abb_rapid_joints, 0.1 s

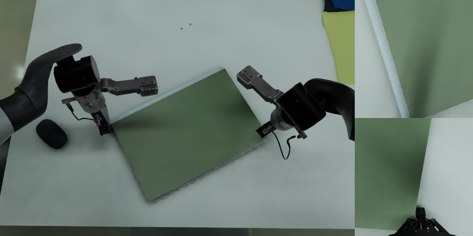R joints 88 45 -120 -97 110 47 -26, 415 -198 17, 16 4 -99, 61 -79 7, 0. L joints -80 42 106 -81 -28 50 -59, 403 229 18, -16 -6 -99, -95 -27 17, 0. Camera 138 4 864, 33 4 -94, 3 -100 -4
T_ROB_R: MoveAbsJ [88.5,44.9,-120.2,-97.3,109.7,46.8,-26.1], vmax, fine, tool0;
T_ROB_R: g_MoveTo 0.0;
T_ROB_L: MoveAbsJ [-80.0,42.3,106.4,-81.3,-28.5,49.6,-59.5], vmax, fine, tool0;
T_ROB_L: g_MoveTo 0.0;

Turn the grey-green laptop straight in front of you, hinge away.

T_ROB_R: MoveAbsJ [88.4,45.6,-120.1,-100.3,110.5,46.2,-26.6], vmax, fine, tool0;
T_ROB_L: MoveAbsJ [-80.3,41.3,106.2,-80.2,-28.4,49.4,-59.7], vmax, fine, tool0;
